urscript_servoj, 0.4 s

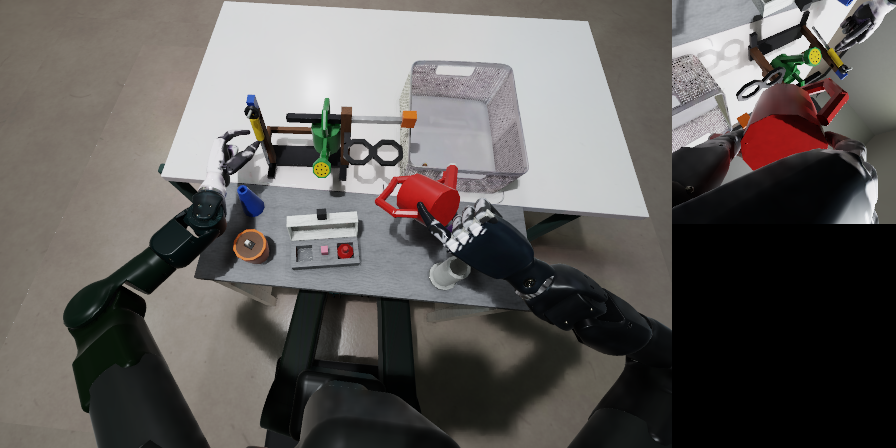R joints -51 -57 41 -40 -64 -1 6, 383 -72 288, 72 56 -41, -26 76 59, 69, tips -15 66 176, -16 149 183, -23 96 122, -42 99 120, -60 102 115. L joints -36 51 -42 3 -60 8 41, 577 314 156, 73 -68 -7, 68 73 -7, 34, tips -4 95 169, -6 148 179, 4 105 117, 24 109 118, 42 111 116. Camera 171 60 717, 36 6 -93, 13 -99 -1
servoj([-0.8820, -0.9921, 0.7212, -0.7050, -1.1086, -0.0215, 0.1036]) # right
rq_move(74) # right
set_thumb([-0.015, 0.066, 0.176]) # right
set_index([-0.016, 0.149, 0.183]) # right
set_middle([-0.023, 0.096, 0.122]) # right
set_ring([-0.042, 0.099, 0.120]) # right
set_little([-0.060, 0.102, 0.115]) # right
servoj([-0.6217, 0.8887, -0.7412, 0.0449, -1.0539, 0.1468, 0.7073]) # left
rq_move(164) # left
set_thumb([-0.004, 0.095, 0.169]) # left
set_index([-0.006, 0.148, 0.179]) # left
set_middle([0.004, 0.105, 0.117]) # left
set_ring([0.024, 0.109, 0.118]) # left
set_little([0.042, 0.111, 0.116]) # left

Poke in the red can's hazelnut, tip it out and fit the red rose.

rq_move(193) # right
servoj([-0.6388, 0.8660, -0.7515, 0.0702, -1.0418, 0.1412, 0.7038]) # left
rq_move(144) # left
set_thumb([-0.004, 0.096, 0.169]) # left
set_index([-0.006, 0.147, 0.179]) # left
